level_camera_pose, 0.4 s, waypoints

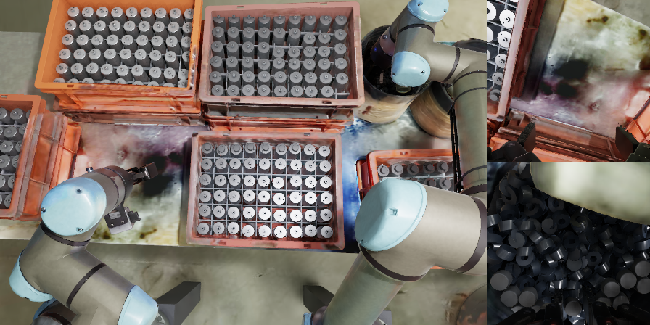R 342 927 476, -12 99 -2, 9 -1 -100, 23. L -281 749 143, -11 94 33, -95 0 -31, 88. Camera 1013, -2 97 22, 100 2 0
R586732369488599498509499400023 L430687286489594533405500469088

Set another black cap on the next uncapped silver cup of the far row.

R586732369488599498509499400000 L430687286489594533405500469087
